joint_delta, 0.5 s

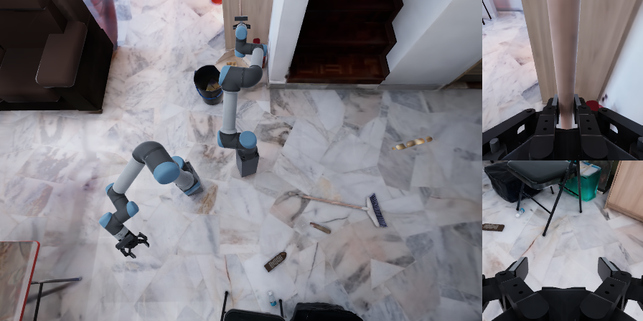R joints -253 -84 122 -124 -40 -95, 440 -579 625, 72 27 -64, 35 -94 0, 85. L joints -27 -52 75 -170 -84 -6, -853 519 738, -78 30 -55, 33 94 4, 16. Camera 603 -21 2149, -30 11 -95, 34 94 0

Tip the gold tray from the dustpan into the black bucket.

R500500500500500500501 L640532478418308482484
